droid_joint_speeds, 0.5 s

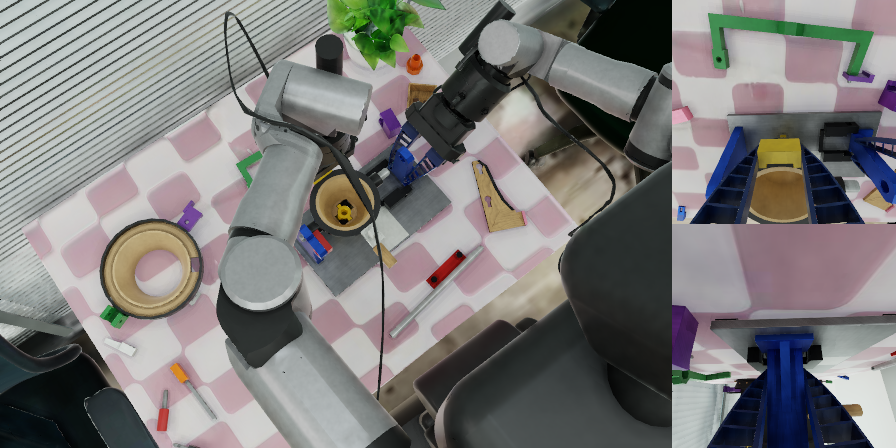R joints -41 -38 37 -55 -103 68 -9, 388 -104 48, -4 71 -71, -100 -5 0, 32. L joints -85 23 -76 -56 83 80 36, 443 25 129, 0 0 -100, 5 -100 0, 38. Camera 153 208 1120, 20 -15 -97, -59 -81 0

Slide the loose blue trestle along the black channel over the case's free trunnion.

[0.00, 0.02, 0.01, -0.04, 0.02, -0.03, 0.05, 1.00, 0.00, 0.00, 0.00, 0.00, 0.00, 0.00, 0.00, 1.00]
